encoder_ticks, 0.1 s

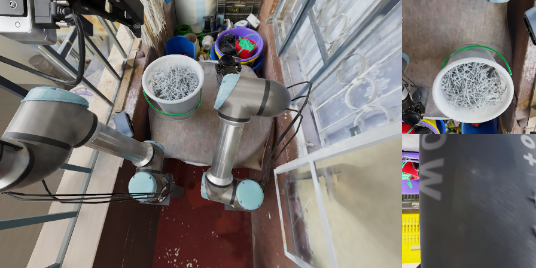R joints 81 -49 110 -230 -72 -2, 762 -127 201, 97 17 -17, -17 99 2, 85. L joints 1 -106 32 -15 -62 -90, 258 142 714, 47 2 -88, -1 100 2, 88. Camera -21 -46 907, 38 5 -93, 7 -100 -3
2975,1486,3299,-566,1230,2025,85,2055,842,2416,1872,1341,1027,88

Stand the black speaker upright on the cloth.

2975,1491,3298,-572,1230,2025,45,2055,842,2416,1872,1341,1027,88
